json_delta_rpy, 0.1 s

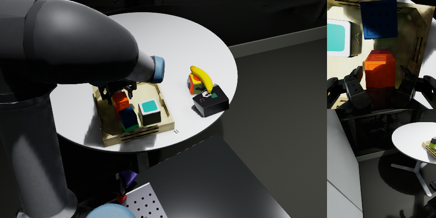R 501 -193 98, 0 0 -100, 6 100 0, 67. Camera -202 -20 854, 58 -29 -76, -46 -89 -1

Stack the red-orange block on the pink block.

{"arm": {"position": {"x": 1.1, "y": -0.9, "z": 8.2}, "grip": 0.79}}
